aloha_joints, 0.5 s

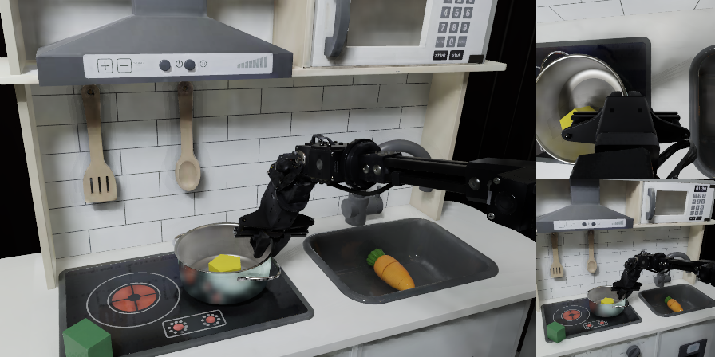R joints 7 5 9 5 49 9, 380 55 45, 45 12 -89, -4 -99 -15, 7. Camera -99 289 356, 83 -41 -38, -42 -90 4
[0.119, 0.092, 0.152, 0.083, 0.855, 0.160, 0.13]

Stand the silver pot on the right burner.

[0.123, 0.088, 0.181, 0.089, 0.820, 0.154, 0.00]
